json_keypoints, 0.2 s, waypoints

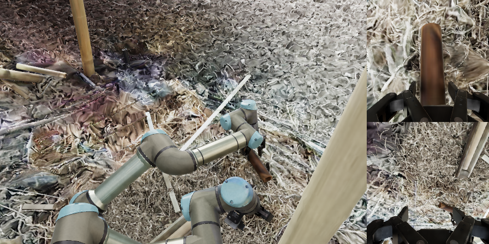R 373 -259 413, 50 -1 -86, 0 100 -1, 88. L 841 -26 81, -9 -33 -94, -88 46 -8, 67. Camera -211 -458 1352, 54 48 -69, 66 -75 0
{"right": {"points": [312.5, -258.6, 516.4, 373.4, -313.3, 413.4, 372.9, -205.7, 412.2]}, "left": {"points": [850.9, 13.6, 193.9, 802.3, -5.5, 77.6, 878.8, -45.6, 84.5]}}

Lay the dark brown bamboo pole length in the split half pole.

{"left": {"points": [850.9, 12.1, 190.2, 802.1, -7.2, 73.9, 878.4, -47.1, 80.6]}}
